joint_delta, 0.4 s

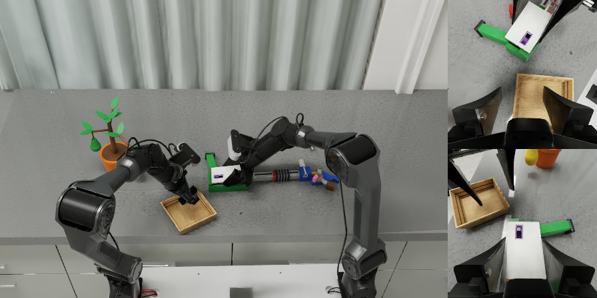R joints 29 105 -68 56 48 -96, 290 24 45, 0 69 -73, 100 2 1, 57. L joints -23 70 -42 -24 45 49, 225 142 51, 26 -37 -89, -82 -57 0, 70. Camera -653 64 1065, 71 -2 -70, -2 -100 0

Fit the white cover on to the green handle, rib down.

R501509509504493486460 L500500500500500500501
